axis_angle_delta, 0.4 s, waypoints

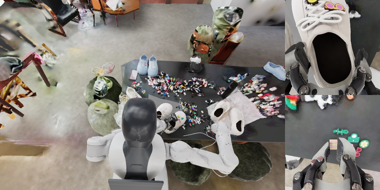R 275 -613 41, 27 6 -96, 23 -97 0, 14. L 306 -294 61, 31 -64 -70, -90 -43 0, 97. Camera -152 -37 1364, 51 2 -86, 3 -100 0

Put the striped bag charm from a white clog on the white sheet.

right position: -0.9 -0.6 -1.9; rotation: -0.13 0.99 0.04 0.9; gripper: 3.2
left position: 0.0 0.0 0.0; rotation: 0.14 0.98 -0.14 0.1; gripper: 5.6
